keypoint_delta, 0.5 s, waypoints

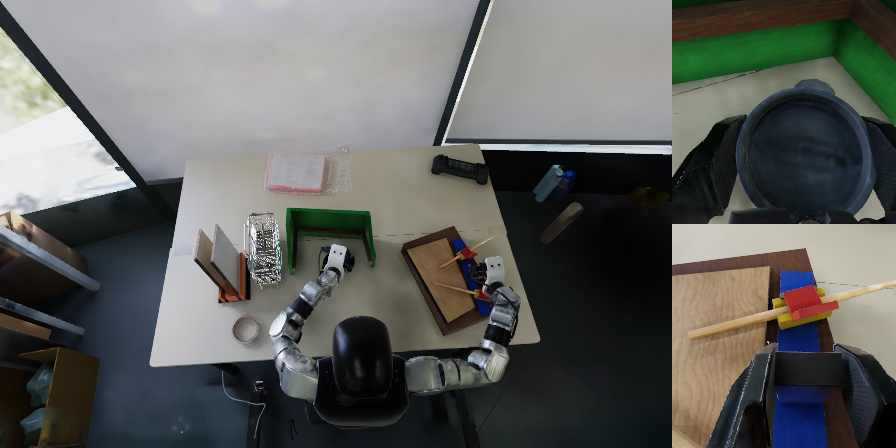R 409 1058 434, -18 52 84, 98 2 20, 32. L 3 1126 507, 28 53 80, 95 -2 -32, 64. Camera 1175, -2 87 49, 100 2 0

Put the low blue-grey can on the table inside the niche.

R498501502529496509467494496 L512519531455511509530507482
